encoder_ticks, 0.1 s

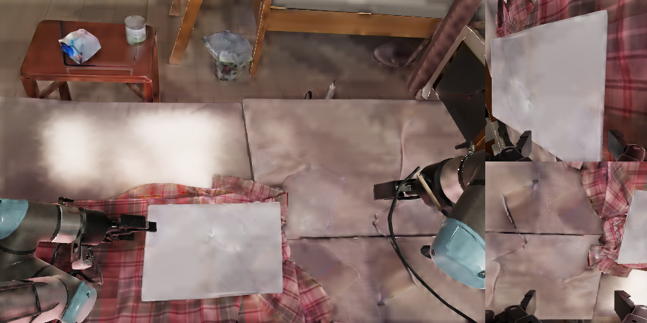R joints 46 -126 111 -95 -71 -42, 376 -422 417, 47 1 -88, -3 100 0, 87. L joints 60 -72 134 -195 -126 -41, 456 76 140, 20 -79 -58, 16 61 -77, 87. Camera -7 1 993, 62 -17 -77, -10 -99 13
2568,610,3311,963,1246,1569,87,2733,1225,3568,-174,614,1584,87

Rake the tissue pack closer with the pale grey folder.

2568,610,3311,963,1246,1569,87,2734,1261,3546,-197,615,1588,88
